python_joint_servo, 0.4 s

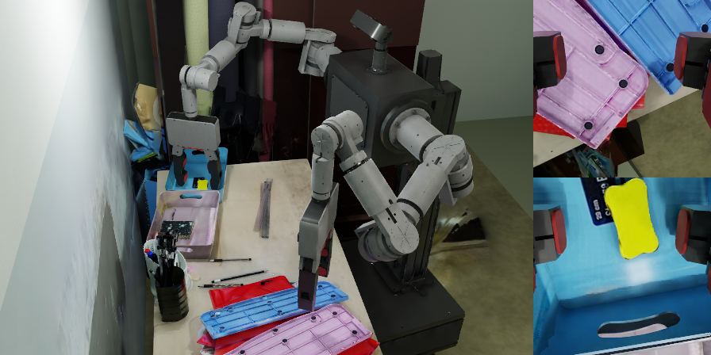R joints 11 84 -19 -53 -72 -88 -13, 499 -331 33, -5 -7 -100, -83 56 0, 106. L joints -157 -60 128 -108 -79 132 -23, 383 431 172, 0 -1 -100, -69 -72 1, 106. Camera 874 1408 1261, -29 -77 -56, -94 35 0
right.servo_j([0.194, 1.461, -0.329, -0.918, -1.251, -1.529, -0.226])
right.gripper.move(0.106)
left.servo_j([-2.737, -1.039, 2.235, -1.878, -1.383, 2.302, -0.406])
left.gripper.move(0.106)

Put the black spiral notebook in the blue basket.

right.servo_j([0.231, 1.462, -0.316, -0.907, -1.233, -1.570, -0.237])
